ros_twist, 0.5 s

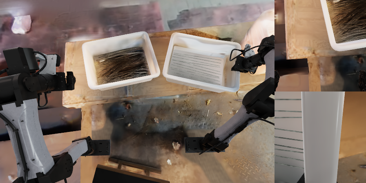R 402 -511 114, 20 8 -98, -28 -95 -13, 12. L 268 351 323, 47 0 -88, 1 -100 0, 94. Camera 26 50 856, 33 0 -94, -3 -100 -1

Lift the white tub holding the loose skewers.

right_twist: {linear: {x: 0.001, y: -0.006, z: 0.041}, angular: {x: -0.03, y: -0.05, z: -0.02}}
right_gripper: {position: 0.000}
left_twist: {linear: {x: 0.000, y: 0.000, z: 0.000}, angular: {x: 0.00, y: 0.00, z: 0.00}}
left_gripper: {position: 0.094}
